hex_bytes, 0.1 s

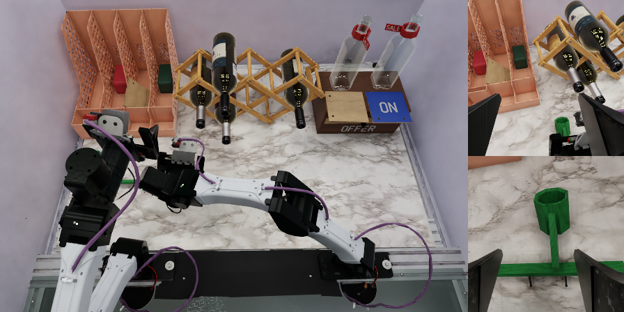R -158 864 441, -7 50 87, 98 18 -2, 75. L -218 601 419, 18 0 98, 98 1 -18, 82. Camera 941, 0 87 49, 100 0 0

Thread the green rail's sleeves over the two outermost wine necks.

7F68098067FB7FC7F323A8008008008008008000BD
